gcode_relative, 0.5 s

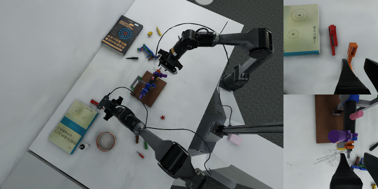R 392 -120 162, 26 23 -94, 96 -7 25, 37. L 560 198 74, 66 -6 -75, -8 -100 0, 35. Camera 321 237 876, 13 -22 -97, -87 -49 0

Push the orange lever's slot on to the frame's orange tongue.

T1 G91 G1 X0.0 Y0.0 Z0.0 A0.0 B0.0 C0.0 S37.2
T2 G91 G1 X9.7 Y-2.4 Z-10.5 A-0.1 B-0.1 C0.1 S34.9
